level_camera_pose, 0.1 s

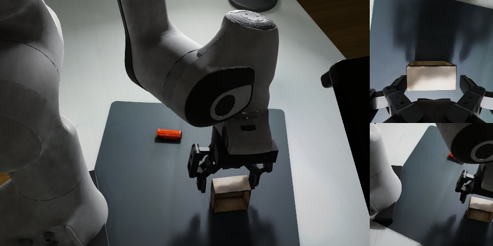R 78 654 437, -4 99 -15, -99 -6 -12, 85. Camera 700, 0 74 67, 100 0 0
R519663359496599485401494488085

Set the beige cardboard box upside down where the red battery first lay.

R520664358505588453401499488085
